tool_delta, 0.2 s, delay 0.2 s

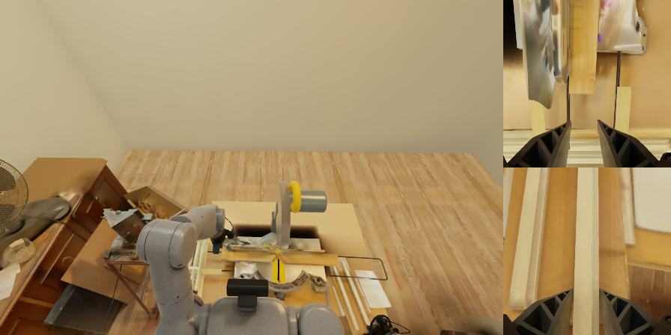R 499 1206 117, -6 90 42, 99 0 14, 18. L -170 1006 407, 0 100 1, -2 1 -100, 20. Camera 1239, -1 75 66, 100 2 0

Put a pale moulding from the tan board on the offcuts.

R474501487500500499482 L500500500500500500501
